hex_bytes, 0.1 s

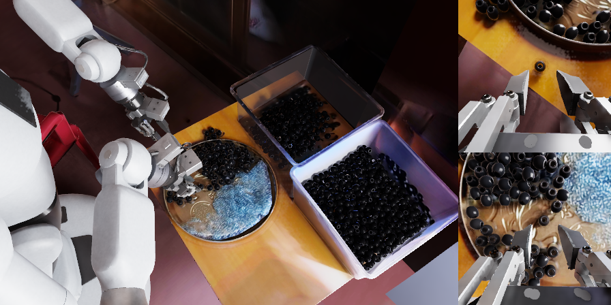R -86 978 476, 39 88 26, 55 0 -83, 33. L -174 978 621, 43 88 -17, -36 0 -93, 35. Camera 1018, 0 86 51, 100 0 0

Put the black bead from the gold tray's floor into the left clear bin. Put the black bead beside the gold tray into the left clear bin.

7FB80984A800800800AE580180484A800800800A5E
